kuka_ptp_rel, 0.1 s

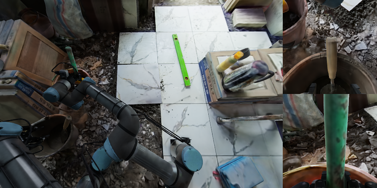R joints 146 -22 30 -137 232 -127, 579 546 157, 78 6 -63, -9 -98 -20, 30. L joints 151 -102 113 -95 -110 -74, 144 604 250, 25 -25 -94, -70 -72 0, 60. Camera 190 24 884, 28 1 -96, 0 -100 -1

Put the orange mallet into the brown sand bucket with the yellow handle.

R: PTP_REL {A1 0.00, A2 0.72, A3 0.08, A4 -0.79, A5 0.00, A6 0.01}
R: GRIP(0.4)
L: GRIP(60.4)
